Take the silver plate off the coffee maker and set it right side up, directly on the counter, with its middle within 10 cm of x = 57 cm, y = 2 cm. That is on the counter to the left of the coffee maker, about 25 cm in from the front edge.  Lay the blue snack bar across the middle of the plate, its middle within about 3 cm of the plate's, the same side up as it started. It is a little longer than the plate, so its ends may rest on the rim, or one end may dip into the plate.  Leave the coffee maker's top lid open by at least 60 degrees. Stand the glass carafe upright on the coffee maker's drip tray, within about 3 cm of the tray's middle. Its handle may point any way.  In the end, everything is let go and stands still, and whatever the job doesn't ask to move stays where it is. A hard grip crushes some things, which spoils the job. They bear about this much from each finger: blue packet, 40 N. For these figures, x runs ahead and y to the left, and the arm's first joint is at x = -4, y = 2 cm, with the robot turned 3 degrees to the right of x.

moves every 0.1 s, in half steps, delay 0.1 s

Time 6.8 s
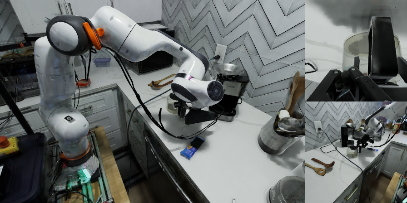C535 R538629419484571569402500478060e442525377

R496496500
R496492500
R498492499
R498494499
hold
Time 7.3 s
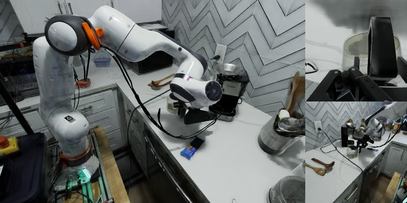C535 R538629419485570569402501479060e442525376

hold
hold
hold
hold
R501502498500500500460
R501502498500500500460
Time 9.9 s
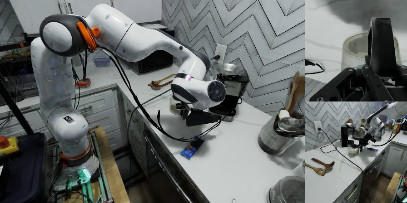C535 R543624410491572569401502485029e441524373

R537424435505520504490
R535440434504520506490
R536450432504520508490
R541454430504522508490
R551456427504524506490
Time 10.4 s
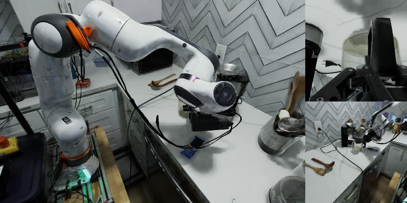C535 R550619397501572570400504497029e441524369

R559460426506526507490
R566462431506526507490
R573466435506528507490
R580466440504528506490
R579468448504526506490
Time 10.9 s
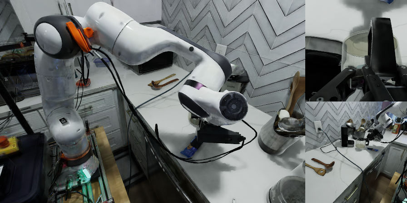C535 R560618380513571569401504515029e445525369

R564466466504520506490
R560468477504518506490
R556466487506516507490
R553464490507514505490
R550464491505512504490
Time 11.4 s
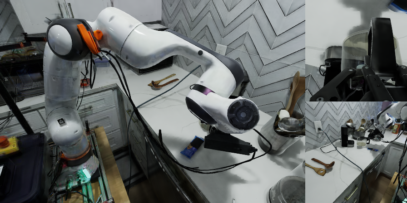C535 R569619373521571567404503527029e451528370

R543464494505510504490
R539464499505510504490
R535464502507508505490
R533462502508508503490
R533462502506508502490
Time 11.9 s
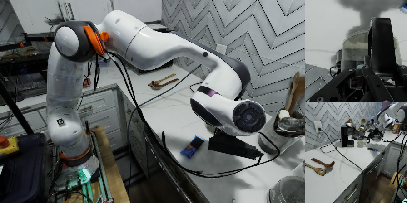C535 R573619370524572565405503532029e454530371

R532462501506508502490
R528462506506506502490
R523462508506504502490
R519464511506504502490
R517464513506502502490
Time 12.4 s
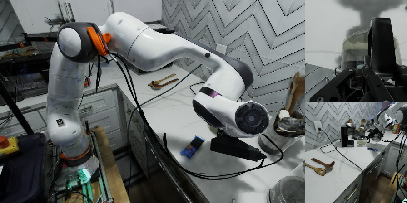C535 R576619369525572565406503534029e455531372

R517462513506502502490
R517462513506502502490
R513466511506502502490
R508476507
R501490503
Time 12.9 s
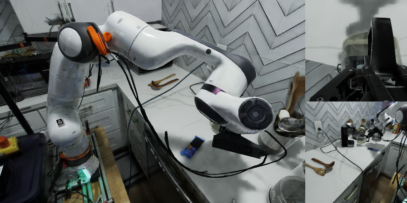C535 R578615370526571566407502536029e455531372

hold
R498504499
R498504499
hold
hold
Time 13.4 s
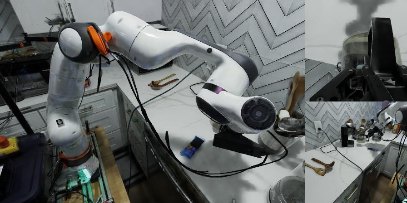C535 R578614370525570566407500536029e456532372

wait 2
R510500529
R520500556
R521502559
R529506572
R535508577
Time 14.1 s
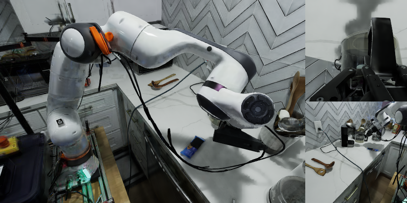C535 R579614378524569568406499534029e456532373

R533508559494504498490
R536508564494504498490
R538508565494504498490
R535508556497504497490
R534508553497506497490
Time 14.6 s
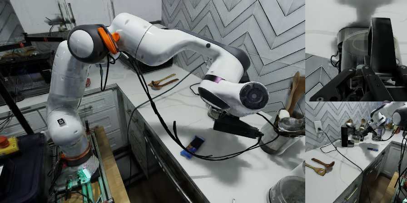C535 R584614392523569568406499533029e458534377

R532508546496506499490
R530508541494506498490
R528506538494504498490
R524506526495504496490
R522508521495504496490
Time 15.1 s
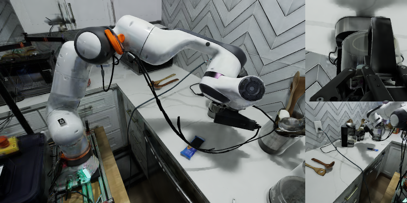C535 R587614400523569568406499533029e459536379

R520510516497506497490
R518512515497506497490
R518514515497506497490
R517516513494506498490
R517518513494504498490
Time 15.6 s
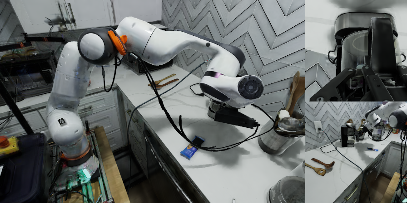C535 R589616403523569568406499533029e460537381

R515516510495504496490
R514512507495504496490
R514508503495506496490
R512504502497504497490
R510504502497504497490
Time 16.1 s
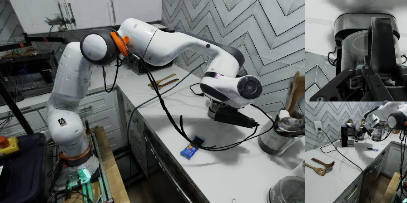C535 R589617404523570568406499533029e461538381

R510504502497504497490
R508504501
R506504502
R501504503
R499504502
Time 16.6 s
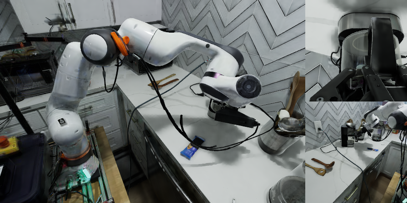C535 R591617404526570567406501535029e461538382

R497504501
R497504501
R497504501499500502519
R497502501499500502519
R496500499499500502519
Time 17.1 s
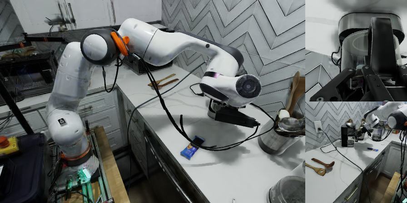C535 R591617404526570567406501535035e461538382

R494500493498500499513
R489484472
R483468455
R473448441500504506500
R464436429500510511500
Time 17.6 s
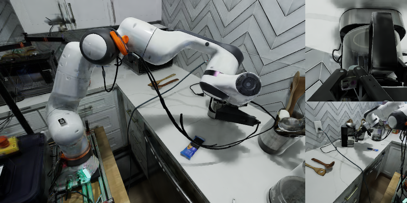C535 R592614404527569567407502536048e460537381

R460432436504518523500
R453434448506524530500
R453444461508528537500
R454452470509530540500
R456458475508532541500
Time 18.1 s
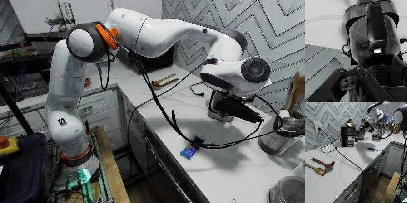C535 R590601396530570565415490551048e455532377

R460462477506534541500
R462460477506534541500
R463458478506534541500
R465458479506532541500
R467458479506532541500
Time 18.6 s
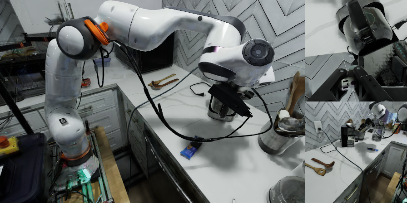C535 R587591395529572563434468568048e451529375

R470460483504534542500
R472462483504534542500
R474462488504534542500
R474464488504534542500
R476464489504534542500
